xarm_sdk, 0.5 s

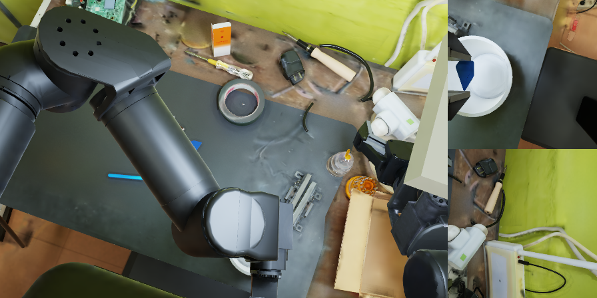R 463 -219 225, 80 13 -59, 15 -99 -1, 107. L 208 -70 110, 0 0 -100, -30 96 0, 35. Camera 157 -23 873, 25 10 -96, 36 -93 0
right.set_servo_cartesian([463.4, -219.5, 224.8, -179.3, -54.0, 8.2])
right.set_gripper_position(850)
left.set_servo_cartesian([207.8, -69.6, 110.4, 179.9, -0.1, -162.8])
left.set_gripper_position(277)

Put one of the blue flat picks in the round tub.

left.set_servo_cartesian([207.2, -68.8, 83.8, 179.9, -0.2, -162.9])
left.set_gripper_position(244)
